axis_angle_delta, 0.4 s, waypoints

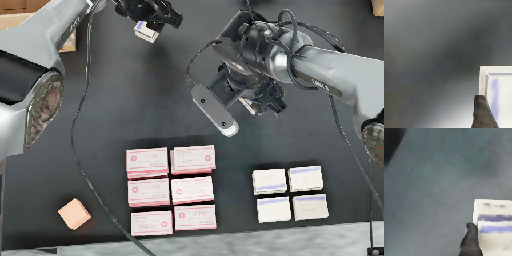R 305 -81 79, 9 -13 -99, 80 60 -1, 51. L 452 90 73, 12 -6 -99, -50 -86 -1, 36. Camera -3 -1 853, 31 3 -95, -3 -100 -4

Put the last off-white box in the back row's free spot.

right position: -5.3 -4.9 0.1; rotation: 0.01 0.01 1.00 33.5; gripper: 4.5
left position: -6.5 -5.6 -0.2; rotation: -0.01 0.02 -1.00 19.7; gripper: 2.9
